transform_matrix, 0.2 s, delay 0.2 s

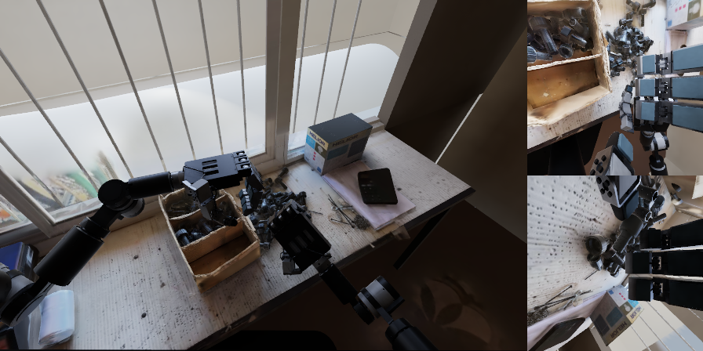R 493 -81 76, 63 -23 -74, -77 -5 -63, 12, tips -113 -69 128, -102 -102 122, -64 -102 118, -43 -121 112. L 423 60 253, -27 -14 -95, 78 -62 -12, 36, tips -112 67 130, -103 106 130, -80 126 130, -57 145 123. Base. Camera 40 1 779, 71 0 -71, 0 -100 0
right matrix: -0.105 -0.771 0.628 0.493 -0.972 -0.055 -0.230 -0.081 0.211 -0.634 -0.744 0.076; gripper: 0.012; thumb: -0.113 -0.069 0.128; index: -0.102 -0.102 0.122; middle: -0.064 -0.102 0.118; ring: -0.043 -0.121 0.112
left matrix: 0.572 0.776 -0.267 0.423 0.772 -0.619 -0.143 0.060 -0.276 -0.124 -0.953 0.253; gripper: 0.036; thumb: -0.112 0.067 0.130; index: -0.103 0.106 0.130; middle: -0.080 0.126 0.130; ring: -0.057 0.145 0.123
base: 0.000 0.000 0.000

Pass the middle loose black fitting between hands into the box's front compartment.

right matrix: 0.001 -0.678 0.735 0.485 -0.964 -0.195 -0.178 -0.082 0.264 -0.708 -0.654 0.084; gripper: 0.010; ring: -0.043 -0.122 0.112
left matrix: 0.525 0.798 -0.296 0.427 0.789 -0.587 -0.184 0.053 -0.321 -0.137 -0.937 0.266; gripper: 0.035; thumb: -0.111 0.067 0.130
base: 0.000 0.000 0.001
